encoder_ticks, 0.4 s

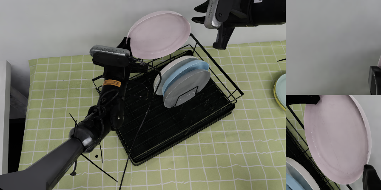R joints 15 102 -117 28 62 -73, 443 -91 379, 57 55 -61, 81 -28 51, 16. L joints -32 98 -58 -27 -40 22, 464 79 273, 96 -26 -2, -26 -96 -2, 4. Camera 89 66 732, 42 -4 -91, -8 -100 0
2217,3212,721,2369,2756,1219,16,1686,3169,1393,1736,1596,2302,4

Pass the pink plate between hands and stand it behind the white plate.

2217,3212,721,2369,2756,1219,16,1685,3165,1389,1734,1600,2307,0
